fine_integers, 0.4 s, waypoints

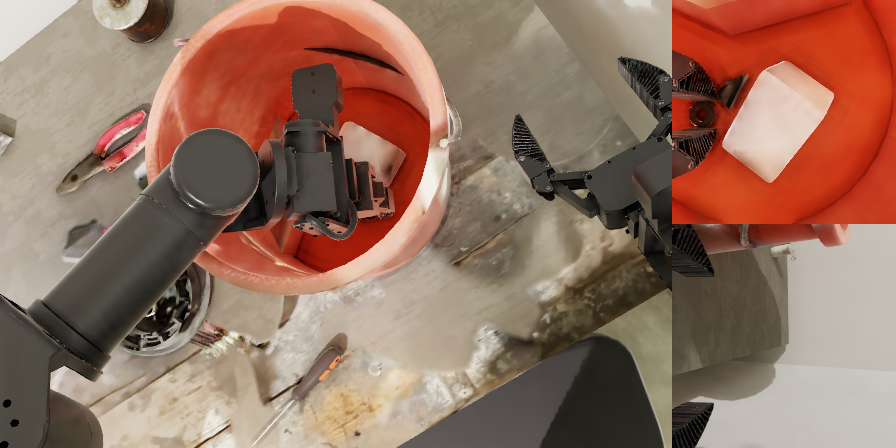R 477 -221 148, 95 15 -27, 16 -99 1, 105. L 451 34 17, -1 -2 -100, -21 -98 3, 25. Camera 284 -104 855, 19 21 -96, -30 -92 -26
47740,-22058,14814,-24251,-2033,-18370,10520,45070,3381,1722,30993,-3221,-180,2513

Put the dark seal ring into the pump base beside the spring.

47740,-22058,14814,-24251,-2033,-18370,10520,45019,3334,2710,30985,-3223,-155,0
